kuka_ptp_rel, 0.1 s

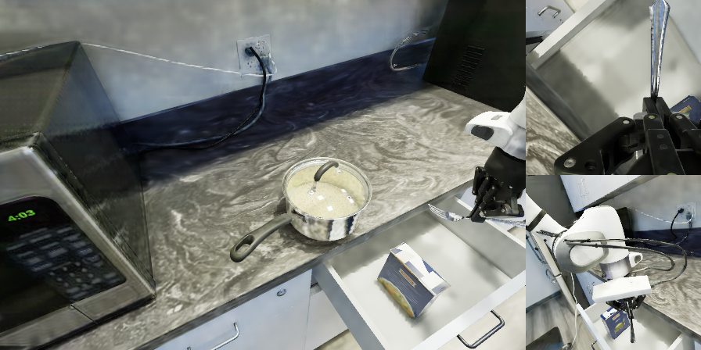R joints -19 3 12 -148 -2 151 -58, 436 -56 20, -2 0 -100, -77 63 2, 6. Camera 323 458 466, 69 -29 -67, -45 -89 -8

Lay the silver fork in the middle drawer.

PTP_REL {A1 0.19, A2 4.50, A3 -0.82, A4 0.61, A5 -3.25, A6 3.68, A7 1.38}
GRIP(0.0)
